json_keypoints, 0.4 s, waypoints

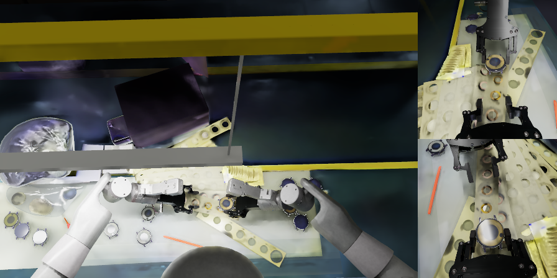R 329 -65 68, 13 68 -72, 98 -20 -1, 47. L 345 53 81, -1 -84 -55, -100 2 0, 39. Camera 79 12 1181, 40 -2 -92, -5 -100 0
{"right": {"points": [312.5, -147.0, 154.0, 295.5, -58.2, 68.3, 361.5, -71.7, 67.7]}, "left": {"points": [346.9, 153.4, 146.1, 315.7, 53.4, 80.6, 374.8, 52.3, 80.8]}}

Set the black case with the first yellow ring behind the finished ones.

{"right": {"points": [329.6, -120.8, 159.4, 310.6, -33.8, 73.3, 371.2, -42.1, 73.2]}, "left": {"points": [346.9, 153.4, 146.2, 315.8, 53.4, 80.5, 374.8, 52.3, 80.8]}}
